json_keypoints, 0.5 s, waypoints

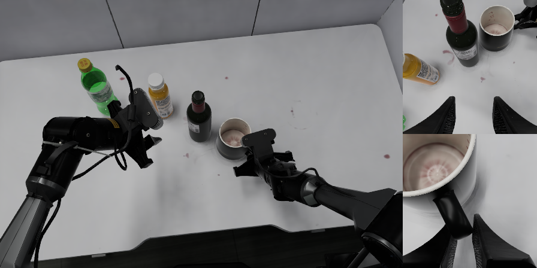R 296 -127 52, 51 10 -86, 20 -98 0, 14. L 311 115 249, 28 -45 -85, -90 -42 -8, 35. Camera 34 21 968, 35 -2 -94, -9 -100 -2
{"right": {"points": [234.8, -139.1, 154.5, 292.2, -110.3, 51.7, 299.1, -143.5, 51.8]}, "left": {"points": [277.0, 168.6, 351.1, 285.9, 102.9, 247.3, 335.7, 126.1, 251.6]}}

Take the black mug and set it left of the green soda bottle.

{"right": {"points": [184.6, -92.1, 232.6, 235.5, -54.8, 130.0, 244.8, -72.5, 130.1]}, "left": {"points": [277.0, 168.7, 351.0, 286.3, 103.2, 247.3, 335.4, 126.0, 251.5]}}
